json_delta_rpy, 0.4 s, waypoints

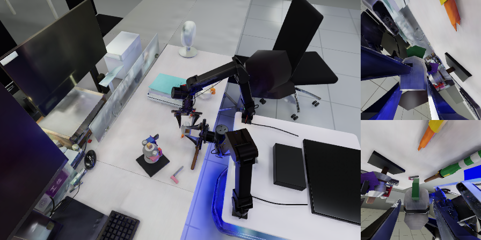R 337 -15 133, -12 75 -66, -91 -35 -23, 63. L 320 12 134, 100 -8 -6, -1 57 -82, 46. Camera 201 627 1023, 16 -60 -79, -97 -26 0

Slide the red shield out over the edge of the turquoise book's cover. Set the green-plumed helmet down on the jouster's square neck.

{"right": {"position": {"x": -0.1, "y": 6.7, "z": -9.0}, "rotation": {"roll": -0.3, "pitch": 0.4, "yaw": 0.0}, "grip": 0.73}, "left": {"position": {"x": 0.8, "y": 4.7, "z": 7.0}, "rotation": {"roll": -2.4, "pitch": -1.1, "yaw": 2.0}, "grip": 0.00}}
